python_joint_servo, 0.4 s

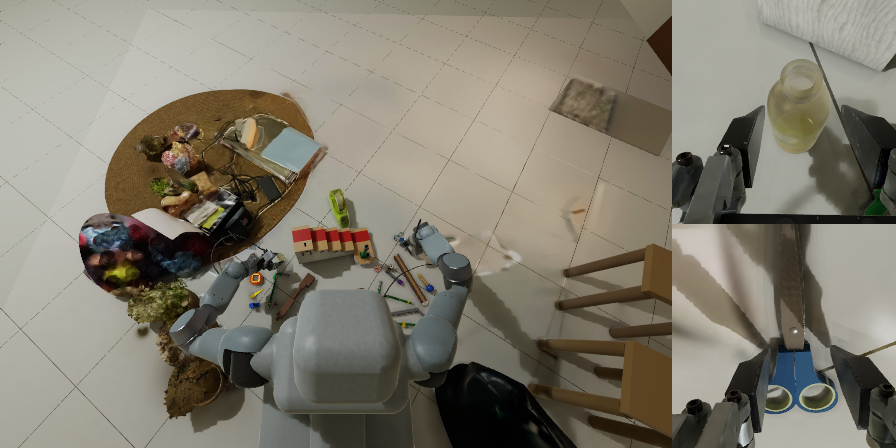R joints -9 57 -75 32 -110 24 25, 554 -381 14, 22 13 -97, -50 86 0, 41. L joints 49 -41 17 -59 -29 -6 34, 450 298 51, 45 -54 -71, -77 -64 0, 51. Camera 27 25 1453, 41 -1 -91, 0 -100 2
right.servo_j([-0.153, 1.001, -1.309, 0.552, -1.922, 0.413, 0.433])
right.gripper.move(0.041)
left.servo_j([0.861, -0.716, 0.294, -1.037, -0.512, -0.105, 0.591])
left.gripper.move(0.051)

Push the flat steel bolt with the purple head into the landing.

right.servo_j([-0.145, 0.999, -1.309, 0.556, -1.924, 0.417, 0.434])
right.gripper.move(0.043)
left.servo_j([0.863, -0.712, 0.291, -1.042, -0.512, -0.109, 0.588])
left.gripper.move(0.052)
